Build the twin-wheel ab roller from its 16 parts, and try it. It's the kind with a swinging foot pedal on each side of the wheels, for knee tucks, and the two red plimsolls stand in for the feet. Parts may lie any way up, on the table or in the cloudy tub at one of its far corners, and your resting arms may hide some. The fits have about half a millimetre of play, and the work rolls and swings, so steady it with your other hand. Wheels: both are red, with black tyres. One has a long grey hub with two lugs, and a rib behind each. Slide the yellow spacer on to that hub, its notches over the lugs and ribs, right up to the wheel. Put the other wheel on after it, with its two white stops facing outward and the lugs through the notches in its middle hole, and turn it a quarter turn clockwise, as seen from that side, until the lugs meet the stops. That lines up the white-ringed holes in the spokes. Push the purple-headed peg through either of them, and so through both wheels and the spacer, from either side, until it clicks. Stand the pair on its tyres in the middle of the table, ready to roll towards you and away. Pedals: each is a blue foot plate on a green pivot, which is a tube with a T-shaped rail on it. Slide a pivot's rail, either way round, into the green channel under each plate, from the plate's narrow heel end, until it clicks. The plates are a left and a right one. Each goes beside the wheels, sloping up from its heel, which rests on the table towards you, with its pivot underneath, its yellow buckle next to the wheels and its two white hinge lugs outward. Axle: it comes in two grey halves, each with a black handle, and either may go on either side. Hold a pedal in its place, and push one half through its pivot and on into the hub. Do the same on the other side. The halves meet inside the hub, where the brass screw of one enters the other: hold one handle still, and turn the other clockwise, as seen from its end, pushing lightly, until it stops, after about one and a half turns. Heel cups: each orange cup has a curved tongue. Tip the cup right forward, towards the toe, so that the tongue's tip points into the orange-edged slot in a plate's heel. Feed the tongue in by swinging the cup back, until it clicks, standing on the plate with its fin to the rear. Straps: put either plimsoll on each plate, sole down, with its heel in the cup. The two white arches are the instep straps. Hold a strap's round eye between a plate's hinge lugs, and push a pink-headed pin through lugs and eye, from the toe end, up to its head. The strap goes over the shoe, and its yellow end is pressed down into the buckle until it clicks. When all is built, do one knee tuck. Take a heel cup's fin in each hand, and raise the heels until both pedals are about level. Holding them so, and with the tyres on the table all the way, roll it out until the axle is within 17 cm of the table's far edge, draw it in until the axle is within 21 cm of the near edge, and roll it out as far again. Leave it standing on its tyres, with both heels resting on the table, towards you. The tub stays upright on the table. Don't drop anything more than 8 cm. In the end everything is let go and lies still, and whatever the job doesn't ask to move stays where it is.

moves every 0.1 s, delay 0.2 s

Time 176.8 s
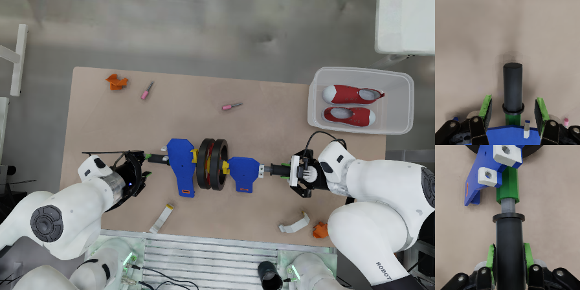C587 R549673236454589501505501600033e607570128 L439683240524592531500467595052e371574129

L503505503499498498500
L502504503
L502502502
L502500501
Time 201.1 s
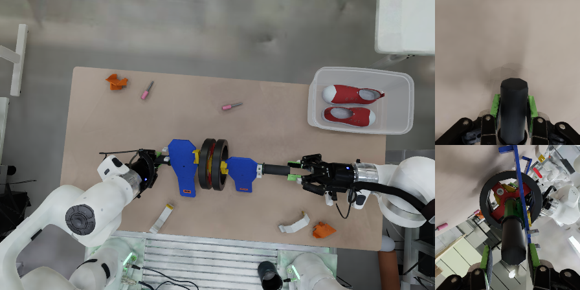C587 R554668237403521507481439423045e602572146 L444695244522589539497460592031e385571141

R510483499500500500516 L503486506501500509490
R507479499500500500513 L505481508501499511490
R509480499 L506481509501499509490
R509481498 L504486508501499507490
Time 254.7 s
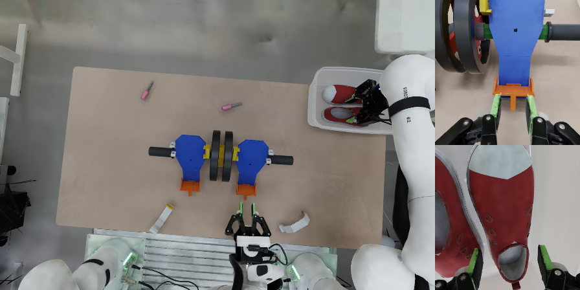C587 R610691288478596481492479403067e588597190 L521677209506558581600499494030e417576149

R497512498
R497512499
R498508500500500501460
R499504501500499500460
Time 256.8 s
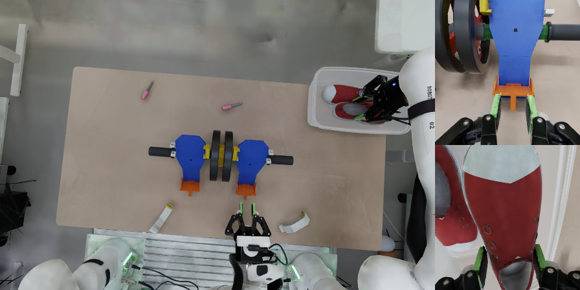C587 R609671287477596481493479402056e590593186 L521677209506558581600499494030e417576149

R501493499
R501505500
hold
R499497500
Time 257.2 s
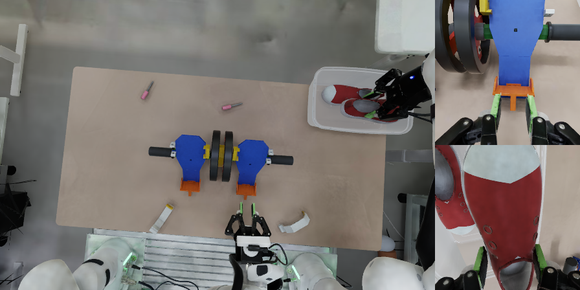C587 R609665287478595481493479403056e591592185 L521677209506558581600499494030e417576149

R500498499
hold
hold
hold
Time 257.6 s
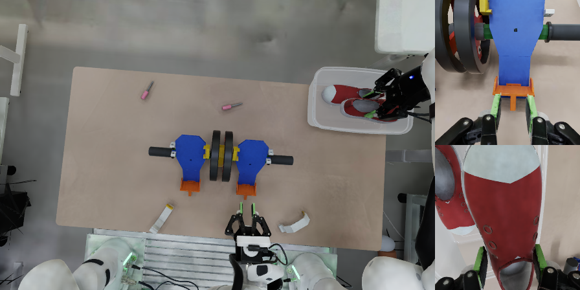C587 R609664286478596481493479403056e590591184 L521677209506558581600499494030e416575148

hold
R488491495501497499490 L489493505498499503500
R477483490502493498490 L478486511495498506500
R470479487503492497490 L472480515494497507500
R483489491502496497490 L484488508496499505500
R487492492502496498490 L485492507496499505500
R481487491502493498490 L480490510494498507500
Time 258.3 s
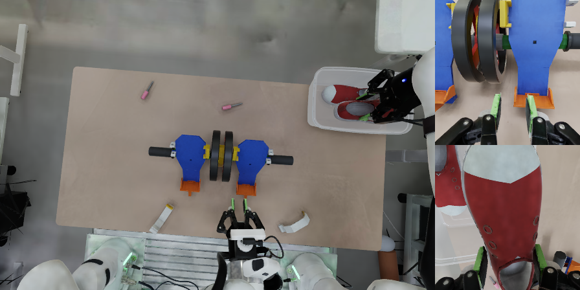C587 R599656282482597482501482402056e588586178 L512671214498564577600507496030e410573146

R472480487503492497490 L473481515493497508500
R482487491502496497490 L483486508496498505500
R485492492502496498490 L484491506496499505500
R481489491502494497490 L479490510494498507500
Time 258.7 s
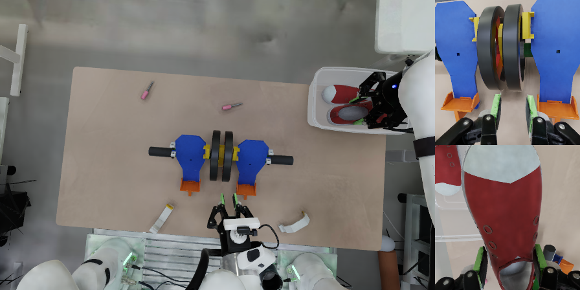C587 R590650278487598484509485402056e586581170 L503665218490569572599516498030e404572144

R470481487503492496490 L472482516493497507500
R481487490502495498490 L484486509496499504500
R485494492502496498490 L484492507496500504500
R480495491502493497490 L477492511494499506500
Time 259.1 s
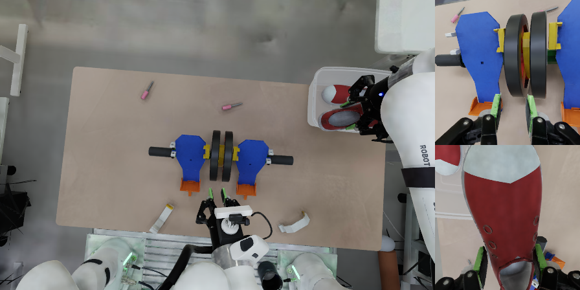C587 R581643274492599486518488402056e586578164 L494659222483573566597524499030e400572143

R467488486503491497490 L470485517492498506500
R481492491502496498490 L484489509495499503500
R487498492502496498490 L485494506495499503500
R478499490502492497490 L478495510493500505500
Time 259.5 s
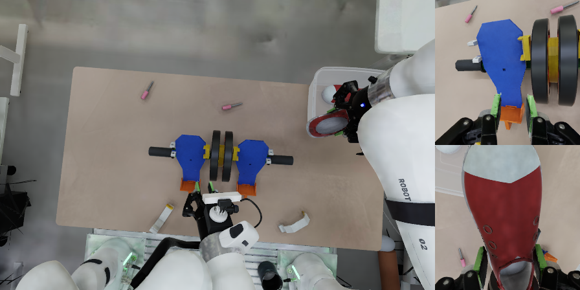C587 R571640269497599489526490404056e586575158 L485655227477577559595530498030e396571142

R464495485503491496490 L470489517491499505500
R480496491502496498490 L483491510495499502500
R486501493502495498490 L485495507495500502500
R479502490503492497490 L479497510493500503500
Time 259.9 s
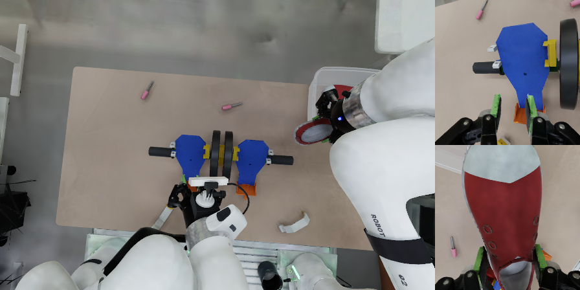C587 R561638264502600492536492407056e587574153 L475652232472581551594535496030e393571141

R464500485504491496490 L469493518491499503500
R478500490502495498490 L481494511494500501500
R485502493502495498490 L484497507494501501500
R478502490502492497490 L478498510493501502500
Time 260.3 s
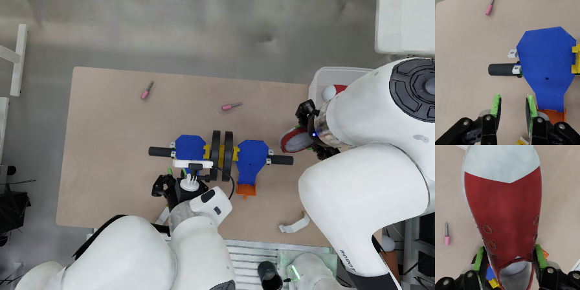C587 R550638260507600497545494411056e587572149 L466650237469585543592537492030e390571141

R464501484503491496490 L469495517491500501500
R479501491502495498490 L481496511494500501500
R484502493502495498490 L483498509495500501500
R478501490503492498490 L478500511494501500500
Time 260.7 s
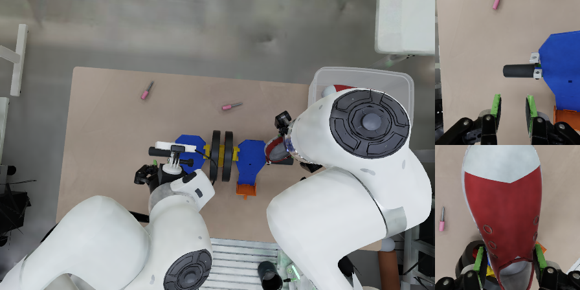C587 R540638255511599501554495416056e587572147 L456649241469588535592538487030e388571141

R465501485504491496490 L470499518492501499500
R479501491502495498490 L481498511495501499500
R483502493502495498490 L484500509495501500500
R476501491502492497490 L479502511494502499500
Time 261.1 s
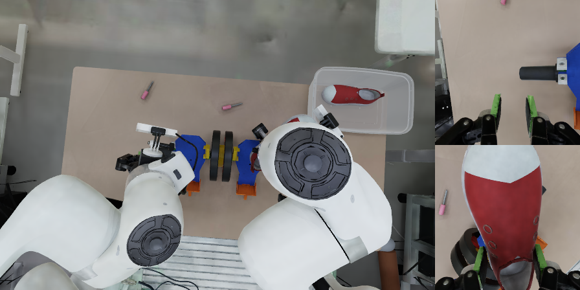C587 R530638250515599506563496422056e586572145 L446648246469591527592536483030e386571141

R465501484503491496490 L469502518492501498500
R479501491502495498490 L481501512495501498500
R484502494502495498490 L485501509496502498500
R477503492502492497490 L479503512495502498500
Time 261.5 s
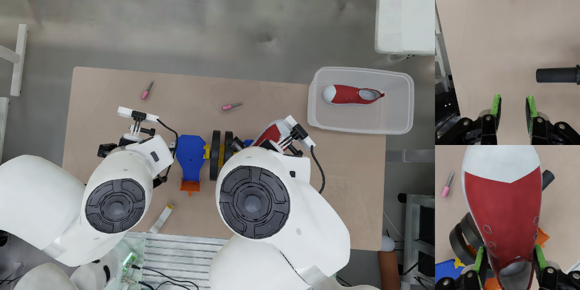C587 R519638245518598512571496429056e583572145 L436649251472594520592532478030e384571142

R465505485503491496490 L468505518494502497500
R478504492502495497490 L481503513496501498500
R483504495502495498490 L486505510497501498500
R477506492502493497490 L481507513496502497500
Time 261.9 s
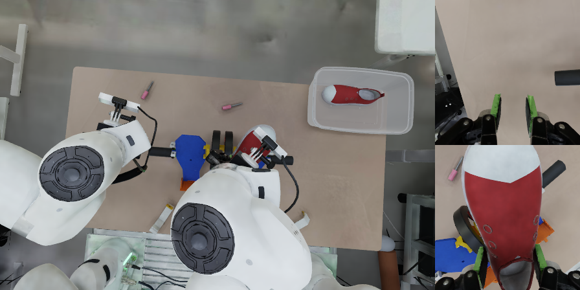C587 R508640240520596517578495437056e580572144 L426650256476596514593527474030e383571143

R466509486503491496490 L470509518495502495500
R479507492502495497490 L481505512497502497500
R483506495502495498490 L486506510498502498500
R479508493502493498490 L482509513497503497500
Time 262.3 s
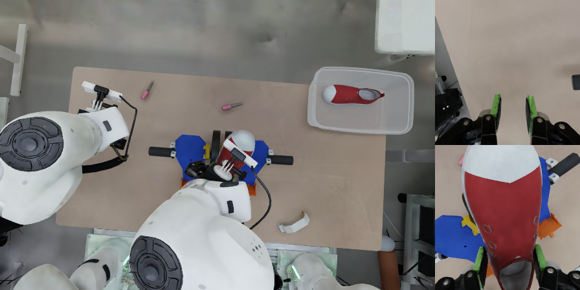C587 R498642235522595523583494445056e576573144 L416653261481598510593521470030e382572145

R467514486503492497490 L471513518497502496500
R480511492502495497490 L482508512498501497500
R482508495502495498490 L488508510499502497500
R478509493502493498490 L481512513499503496500
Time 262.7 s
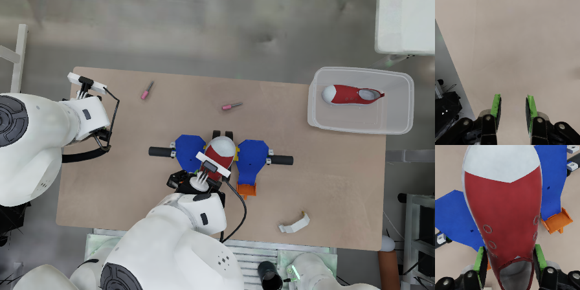C587 R488647231523593528588492454056e572574144 L407656265486599507593516467030e382572147

R468515487503492496490 L470516518499503495500
R479512493502495497490 L483511511499502497500
R485510498502495498490 L487511510499502497500
R485513498503492497490 L481514513499503496500
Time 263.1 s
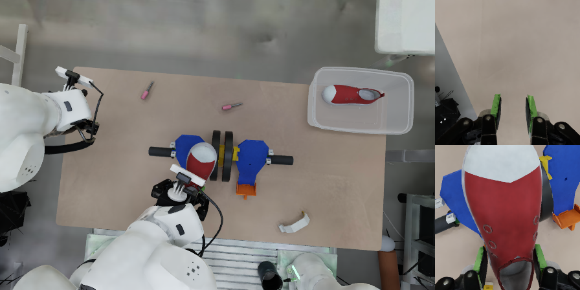C587 R478651227524591534592490462056e566576144 L398661270492599507592510463030e382572149

R479519494503491496490 L472517517500502495500
R485515496502495498490 L483510511500502497500
R498510506501496499490 L492507508499502498500
R505511510502495498490 L489508509
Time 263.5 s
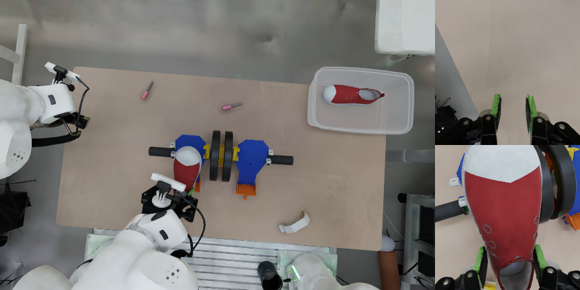C587 R471657225523589540595488471056e563578145 L390666274498600507591504460030e383572153

R504517508502495498490 L485509509499501498500
R502514506501496498490 L490507507
R502509505501497499490 L493504506500501498500
R502507505 L494504506
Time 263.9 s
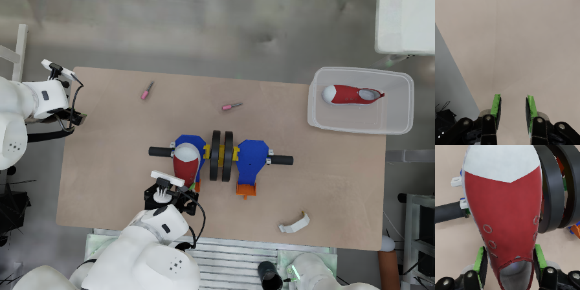C587 R473661228523587543596486477056e562578145 L386669277501600506591501458030e385573156

R502509504501498499490 L495504505
R502507504501498499490 L495504504500501499500
R501507504500497499490 L494504504
R502507504500497499490 L493504504
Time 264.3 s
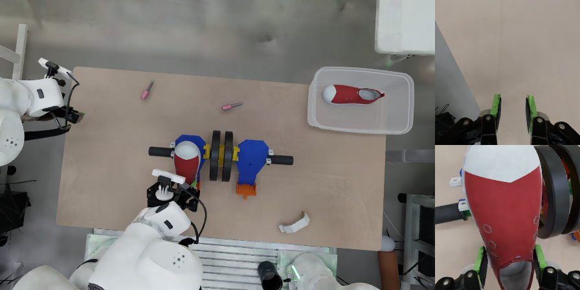C587 R473664229522586545597485480056e562578145 L384671278503600506590500457030e386573158

R501505504 L497502503
R501503502 L500501503
hold
hold
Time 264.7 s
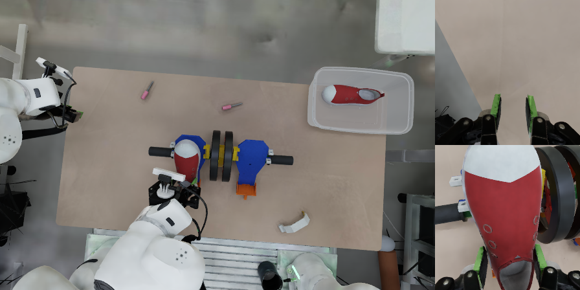C587 R473666230522586546597485482056e562578146 L382671279504600506590500457030e386573159

hold
R501509503
R501517505
R500520506
R500515506501501501490
R500510504
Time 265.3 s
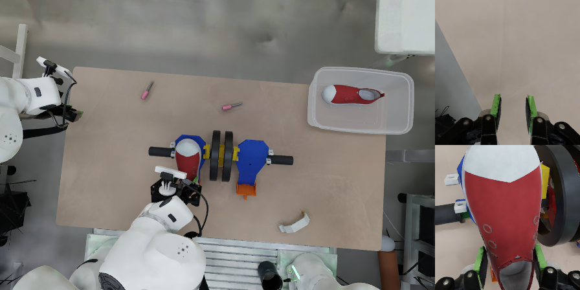C587 R474671232522586546597484482056e561579146 L382672280503600506590500457030e386573159

R500506502
R500506502
R500505502
R500507503
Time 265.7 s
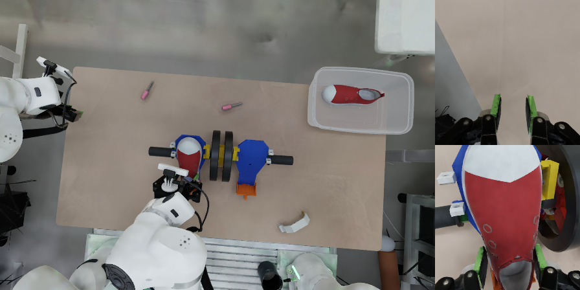C587 R474674233522586546597485482056e560580147 L382672280503600506590500457030e386573159

R500508502
R500507502
R500505501
R500504500
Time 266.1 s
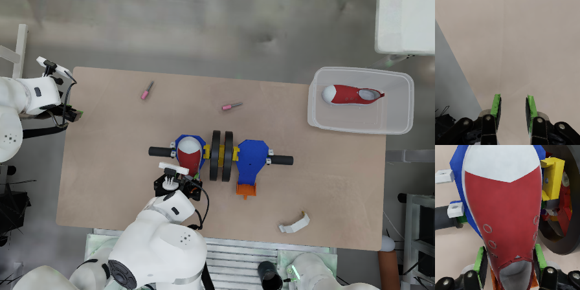C587 R474677233522586546597485482056e559580148 L382672280503600506590500457030e386573159

R500504500
R500504500
R500504500
R500504499
R500504499
R500504500
R500504499
R500504499
R500504500500500500514
R500504499500500500511
R500504499500500500511
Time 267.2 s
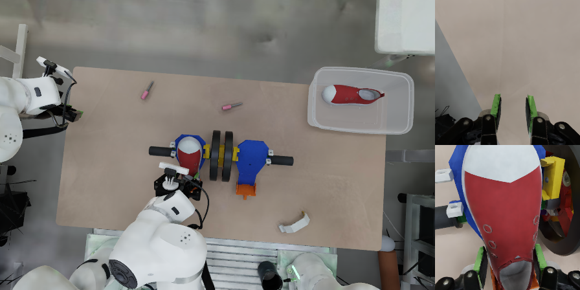C587 R474677233522586546597485482056e559580148 L382672280503600506590500457030e386573159

R500501500500500500505
R500498501
hold
hold
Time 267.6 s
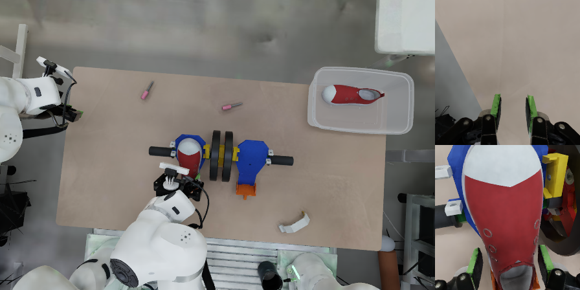C587 R473678233521586546597486481067e558580148 L382672280503600506590500457030e386573159

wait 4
R498492496
R496484493
R495473489
R494469488
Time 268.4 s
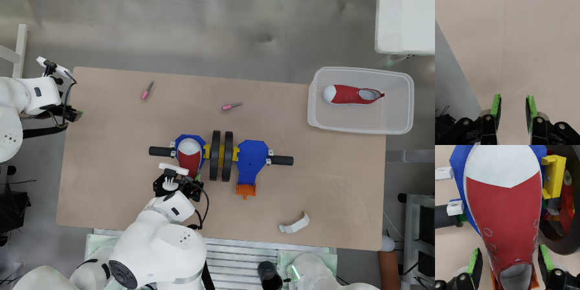C587 R473674232521586547597486482067e559580147 L382672280503600506590500457030e386573159

R493461487
R493455485
R496472491
R499494497
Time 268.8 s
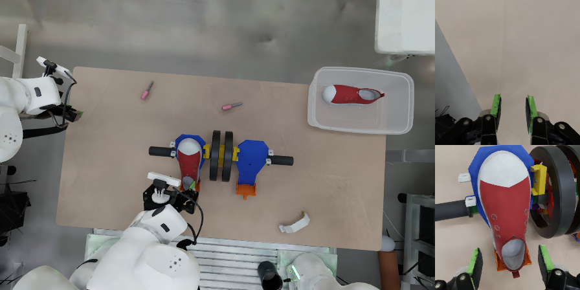C587 R470658227521586547597486482067e562578144 L382672280503600506590500457030e386573159

R500508503
R499502502
R499497500
hold
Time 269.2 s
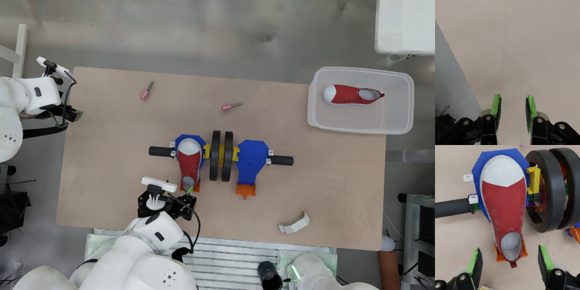C587 R470657226522586546597485482067e562578144 L382672280503600506590500457030e386573159

hold
hold
hold
hold
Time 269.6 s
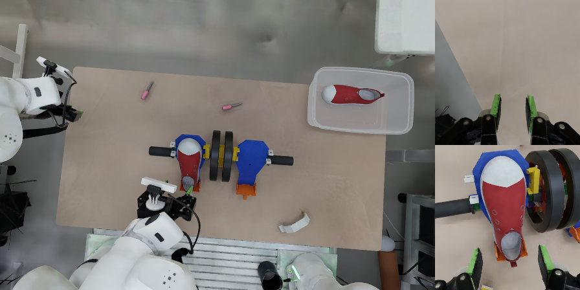C587 R470656226522586546597485482067e564577144 L382672280503600506590500457030e387573160

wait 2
R514499506497497499500 L504502502
R527497512494493497500 L507503503
R535496516492491497500 L510504505
R521497509495494499500 L506503504
R519500507496494498500 L506503503
R525500509494492497500 L507503504501500501500
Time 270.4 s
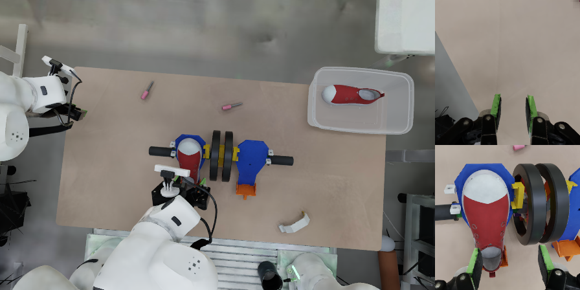C587 R481655232521589541598480492067e569575144 L385673281503600506590500457030e388574161

R534497515492492497500 L509504505
R522496510495494499500 L506503503
R518499507496494499500 L505503503
R524501508494491498500 L507502504
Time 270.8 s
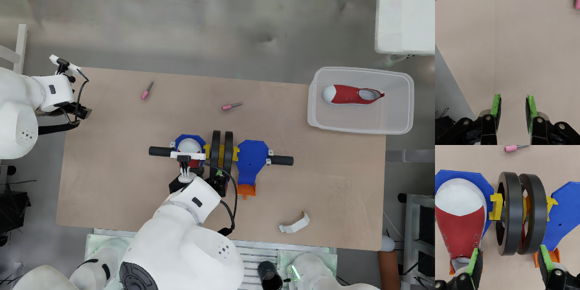C587 R492653237522591536597475504067e575573144 L388675282502600506590501457030e390574163

R534498515493491498500 L510504505501500501500
R522498510495494499500 L507503504
R518500507496494499500 L506503503
R524501510495492499500 L505503503
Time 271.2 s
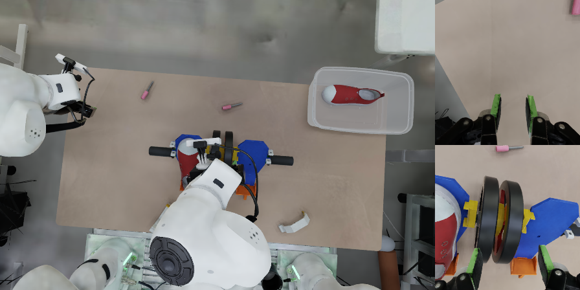C587 R503653242521592532595473517067e579572144 L391676284502600507590502457030e392574164

R535500515494491499500 L509504505
R521499509496494500500 L507503504
R517502506496494500500 L506503504
R523502510495492499500 L507503504
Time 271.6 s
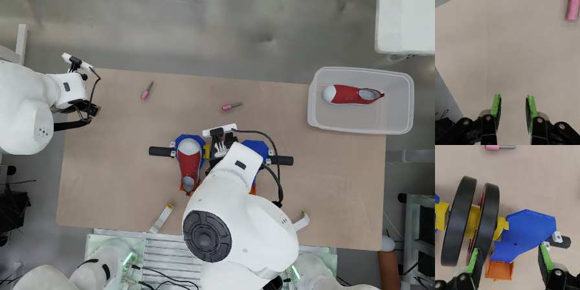C587 R513653247520594528592472528067e583572144 L394677285501600507590502457030e393575166

R535502516494491500500 L509504505500500501500
R521500509496494501500 L507503504
R518502507497494501500 L506502503
R523503510496491500500 L507502503
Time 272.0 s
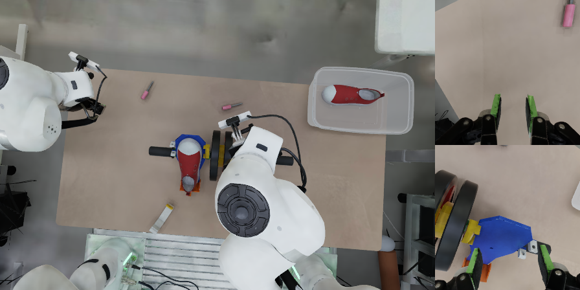C587 R524653252519595523588473540067e586571144 L397679287500600507590503457030e396576168

R534504515495491501500 L509504504
R521502509497494502500 L506504504
R517502508497494501500 L506503504
R523504510496491501500 L507502504
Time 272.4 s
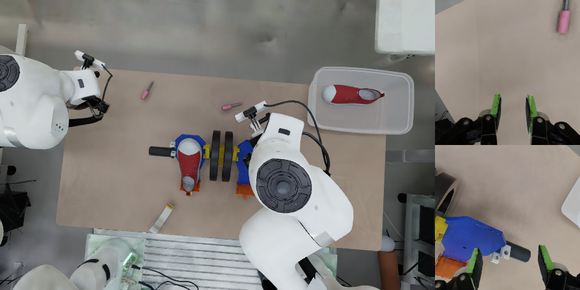C587 R534654257516597520583475550067e588571144 L400680288500600507590503457030e397576169

R534505516496491501500 L510504505
R521503510498494502500 L506504503
R516504508498494501500 L506503503
R523504511497491501500 L507502504
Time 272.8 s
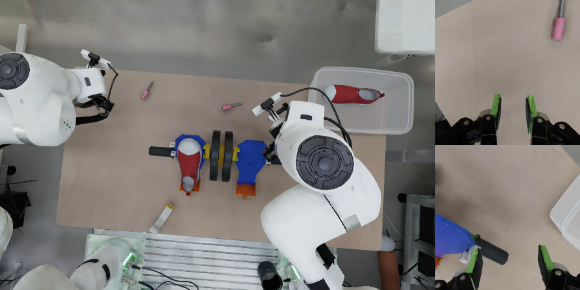C587 R545655262514597517577478560067e590571145 L403681290500600507590503457030e399577171

R534505516497491502500 L510504505
R520503511498494502500 L506504504
R516504509499494501500 L506503503
R522506512499492501500 L507502504
